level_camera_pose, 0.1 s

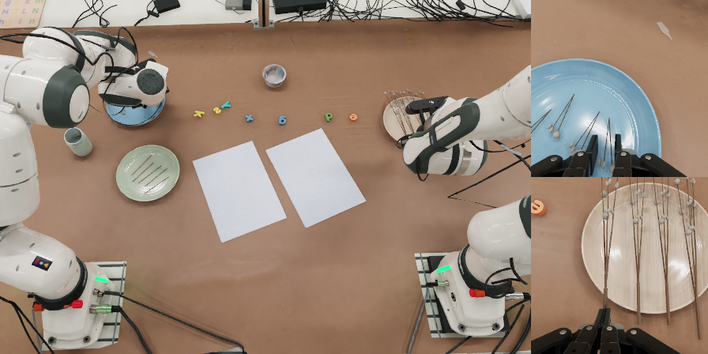R 445 1086 649, -6 94 33, 98 0 19, 3. L -410 1133 861, -29 82 49, 86 0 52, 22. Camera 1154, -1 90 44, 100 1 0
R611771412494594533598500519003 L397783465471582549586500552022

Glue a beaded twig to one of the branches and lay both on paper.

R599761414491594533597500526000 L398786467471582550586500551021
